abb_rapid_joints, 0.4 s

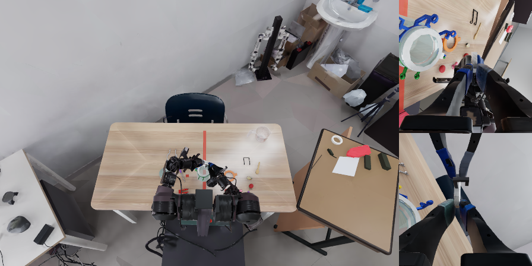R joints 0 16 -29 66 -35 -27 47, 307 -21 159, 76 64 14, 26 -49 83, 5. L joints -17 -14 12 91 -77 28 65, 305 10 179, 29 -78 -55, 26 -49 83, 5. Camera -195 22 1337, 51 1 -86, 2 -100 0
T_ROB_R: MoveAbsJ [0.1,16.3,-29.4,65.8,-35.4,-26.9,46.7], vmax, fine, tool0;
T_ROB_R: g_MoveTo 4.7;
T_ROB_L: MoveAbsJ [-16.7,-14.5,11.8,90.8,-76.7,27.6,65.2], vmax, fine, tool0;
T_ROB_L: g_MoveTo 4.7;

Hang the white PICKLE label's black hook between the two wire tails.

T_ROB_R: MoveAbsJ [0.1,16.6,-29.4,66.1,-35.5,-26.7,46.4], vmax, fine, tool0;
T_ROB_R: g_MoveTo 0.0;
T_ROB_L: MoveAbsJ [-16.7,-14.4,11.9,90.8,-76.9,27.6,64.9], vmax, fine, tool0;
T_ROB_L: g_MoveTo 19.7;
